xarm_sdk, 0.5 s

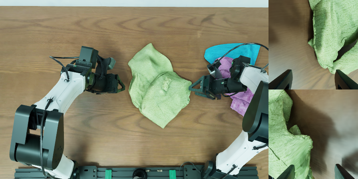R 325 -226 36, 12 70 -70, -14 -69 -71, 46. L 320 86 78, 11 -60 -80, -14 -80 58, 51. Camera 20 36 908, 33 -2 -94, -1 -100 2
right.set_servo_cartesian([324.6, -225.9, 35.7, -134.4, 1.0, -10.8])
right.set_gripper_position(430)
left.set_servo_cartesian([320.3, 86.3, 78.2, 143.9, -9.8, -3.1])
left.set_gripper_position(481)

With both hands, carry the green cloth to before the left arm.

right.set_servo_cartesian([333.2, -241.1, 66.6, -132.9, -2.5, -11.2])
right.set_gripper_position(435)
left.set_servo_cartesian([335.2, 63.2, 76.5, 142.2, -10.4, -3.1])
left.set_gripper_position(469)
